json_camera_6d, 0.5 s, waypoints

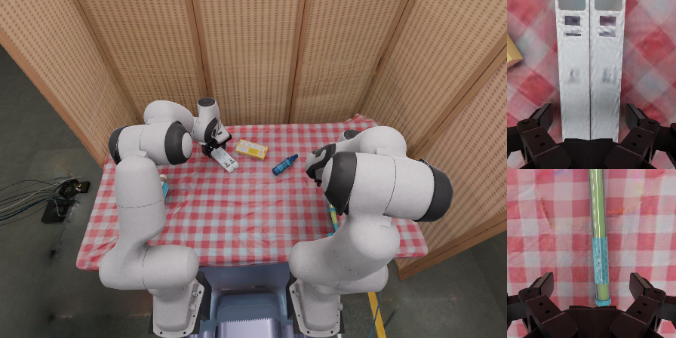R 320 66 1162, -1 52 85, 100 3 -1, 85. L -181 -87 1375, 2 55 84, -74 57 -36, 80. Camera 1116, 0 -55 -84
{"right": {"position": [0.320, 0.066, 1.162], "rotation": [0.028, -0.852, 0.523, 1.000, 0.027, -0.008], "gripper": 0.085}, "left": {"position": [-0.181, -0.087, 1.375], "rotation": [0.669, 0.614, -0.419, -0.743, 0.566, -0.356], "gripper": 0.080}}

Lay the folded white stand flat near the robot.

{"right": {"position": [0.316, 0.056, 1.149], "rotation": [0.099, -0.832, 0.545, 0.995, 0.081, -0.057], "gripper": 0.085}, "left": {"position": [-0.183, -0.086, 1.377], "rotation": [0.669, 0.616, -0.416, -0.743, 0.561, -0.365], "gripper": 0.080}}
